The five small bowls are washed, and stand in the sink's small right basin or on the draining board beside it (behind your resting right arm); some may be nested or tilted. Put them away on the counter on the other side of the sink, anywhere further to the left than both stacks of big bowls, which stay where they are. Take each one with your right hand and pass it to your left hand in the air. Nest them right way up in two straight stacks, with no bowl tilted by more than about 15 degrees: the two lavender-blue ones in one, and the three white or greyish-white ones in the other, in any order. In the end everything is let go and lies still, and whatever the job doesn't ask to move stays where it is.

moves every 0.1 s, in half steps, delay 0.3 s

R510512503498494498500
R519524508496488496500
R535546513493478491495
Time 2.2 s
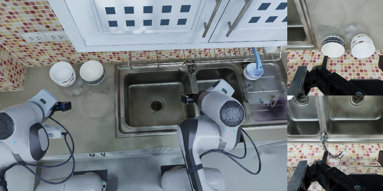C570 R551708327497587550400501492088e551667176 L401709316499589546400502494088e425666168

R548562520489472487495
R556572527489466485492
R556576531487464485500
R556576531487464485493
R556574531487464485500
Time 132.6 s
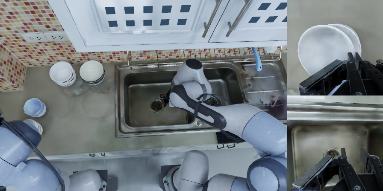C570 R526762331480596481403478493032e591654245 L321779299525597499403525495007e395649257

L479522506496500502524
L479522506496500502524
L481522506496500502524
L484522505496500502513
L488520503
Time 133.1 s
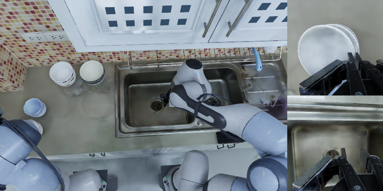C570 R526762331480596481403478493032e591654245 L320780299525597499403525495013e394650258

L492514501
L496506500
hold
L500494498
L502494498
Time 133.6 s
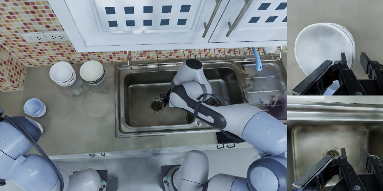C570 R526762331480596481403478493032e591654245 L318783300524597497403524494032e392652261

L504494498
L506480497
L508466495
L506446495
L507428493
L503412488
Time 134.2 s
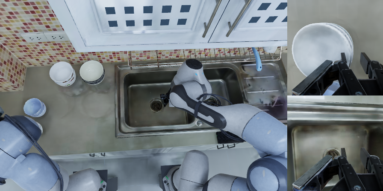C570 R526762331480596481403478493032e591654245 L317783300524597497403524494032e392652261

L499406484
L493400483
L489398483494496497500
L489408483494496497500
L490422481492496499500
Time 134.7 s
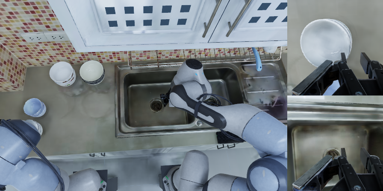C570 R526762331480596481403478493032e591654245 L315772302524597500403523496032e394650257

L496448480492496499500
L504470482492496499500
L510484483492496499500
L512490481490496499500
L512490481490496499500
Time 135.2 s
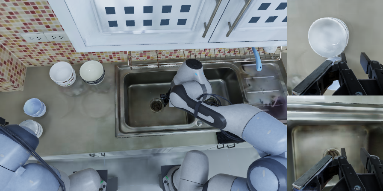C570 R526762331480596481403478493032e591654245 L312759302524597501403524497032e395648253

L512490481490496499500
L509488487494496499500
L508488495
L506492499
L504496498
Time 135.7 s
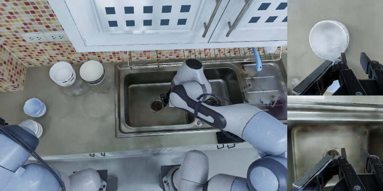C570 R526762331480596481403478493032e591654245 L312759300524597498403524495032e395648252

hold
L502504498
L502506498
L502504500
hold
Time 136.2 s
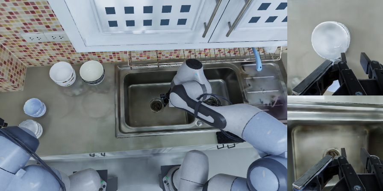C570 R526762331480596481403478493032e591654245 L313757300524597497403524494032e396647251

hold
hold
hold
hold
hold
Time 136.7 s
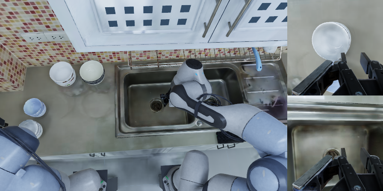C570 R526762331480596481403478493032e591654245 L313757299525597497403524494032e396647251

hold
hold
hold
hold
hold
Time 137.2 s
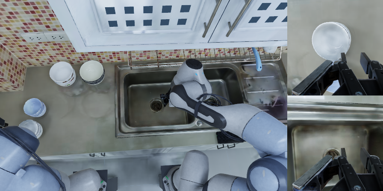C570 R526762331480596481403478493032e591654245 L313757299525597497403524494032e396647251

hold
hold
hold
hold
hold
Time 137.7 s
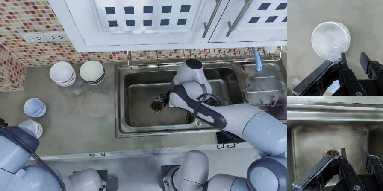C570 R526762331480596481403478493032e591654245 L313757299524597497403524494032e396647251

done
